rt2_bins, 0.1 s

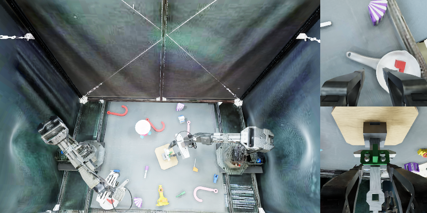R 17 -61 103, -21 57 -79, -93 -36 -2, 36. L -198 248 139, -12 -26 -96, -91 41 0, 27. Camera -219 16 1240, 44 -1 -90, 1 -100 1

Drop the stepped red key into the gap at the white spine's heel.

0 128 128 128 128 128 128 102 125 132 123 129 128 125 146
